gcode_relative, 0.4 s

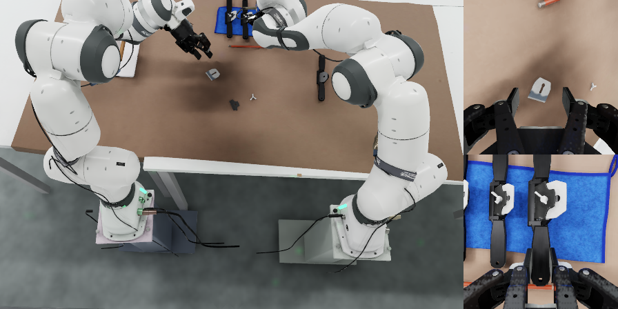R 679 -40 58, 36 3 -93, 8 -100 -1, 24. L 517 175 62, -16 -56 -81, -31 -75 58, 60. Camera -299 25 1114, 37 2 -93, 7 -100 1

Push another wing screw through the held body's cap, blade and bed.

T1 G91 G1 X0.1 Y-0.4 Z-15.6 A0.0 B0.0 C0.0 S0.0
T2 G91 G1 X0.0 Y0.0 Z0.0 A0.0 B0.0 C0.0 S60.0
